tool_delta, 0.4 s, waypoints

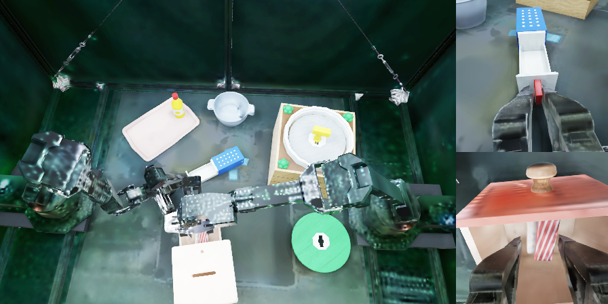R -74 867 158, 0 100 0, 99 0 13, 42. L -128 906 308, 83 34 44, 47 0 -88, 8. Camera 927, 0 91 41, 100 -1 0

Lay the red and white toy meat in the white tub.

R500503507499500500501 L500500500500500500492
